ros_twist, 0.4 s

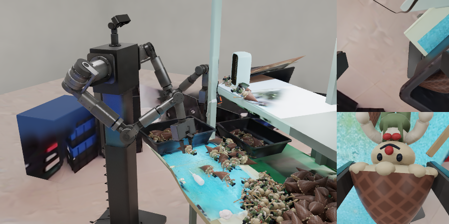R 498 -151 113, 24 -10 -97, -38 -93 0, 59. L 448 417 146, -2 0 -100, -1 -100 0, 80. Camera 938 -1679 910, -32 88 -34, 94 34 0

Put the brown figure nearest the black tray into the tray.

right_twist: {linear: {x: 0.000, y: -0.002, z: 0.057}, angular: {x: -0.01, y: 0.00, z: 0.00}}
right_gripper: {position: 0.017}
left_twist: {linear: {x: 0.000, y: 0.000, z: 0.000}, angular: {x: 0.00, y: 0.00, z: 0.00}}
left_gripper: {position: 0.080}
